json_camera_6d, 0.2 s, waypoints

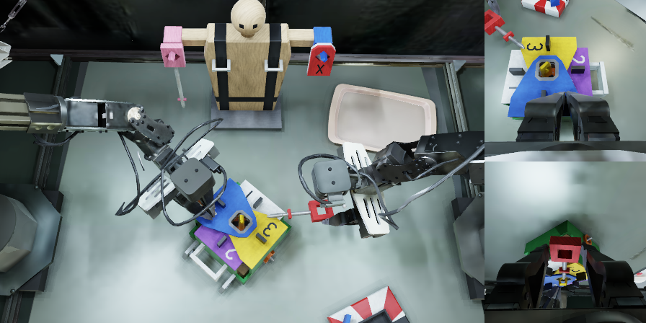R 142 83 736, -51 42 75, 15 91 -40, 36. L -56 89 730, 50 71 49, -67 68 -30, 0. Camera 808, 0 -40 -92
{"right": {"position": [0.142, 0.083, 0.736], "rotation": [0.846, 0.086, 0.527, 0.155, 0.905, -0.396], "gripper": 0.036}, "left": {"position": [-0.056, 0.089, 0.730], "rotation": [0.546, 0.178, -0.819, -0.669, 0.681, -0.298], "gripper": 0.000}}

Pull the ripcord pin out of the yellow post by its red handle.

{"right": {"position": [0.146, 0.079, 0.730], "rotation": [0.838, 0.093, 0.537, 0.150, 0.908, -0.391], "gripper": 0.000}, "left": {"position": [-0.060, 0.094, 0.739], "rotation": [0.560, 0.189, -0.807, -0.675, 0.668, -0.312], "gripper": 0.000}}
